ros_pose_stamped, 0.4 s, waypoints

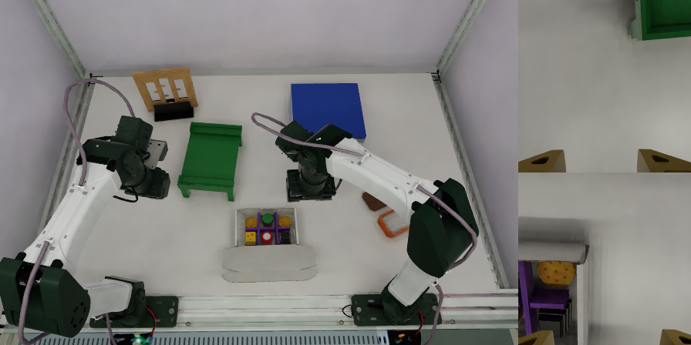R 240 -101 119, 7 3 -100, 5 -100 -3, 44. L 249 257 154, 25 -5 -97, -18 -98 0, 30. Camera -168 6 954, 50 0 -87, -1 -100 -1
right_pose: {position: {x: 0.2397, y: -0.1015, z: 0.1189}, orientation: {x: -0.999, y: -0.027, z: -0.034, w: 0.014}}
right_gripper: {position: 0.0438}
left_pose: {position: {x: 0.2494, y: 0.2569, z: 0.1537}, orientation: {x: 0.988, y: -0.088, z: 0.129, w: 0.011}}
left_gripper: {position: 0.0305}

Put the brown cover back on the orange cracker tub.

right_pose: {position: {x: 0.2841, y: -0.2727, z: 0.1134}, orientation: {x: -0.985, y: -0.169, z: -0.015, w: -0.004}}
right_gripper: {position: 0.0442}
left_pose: {position: {x: 0.2494, y: 0.2569, z: 0.1539}, orientation: {x: 0.988, y: -0.088, z: 0.130, w: 0.011}}
left_gripper: {position: 0.0306}
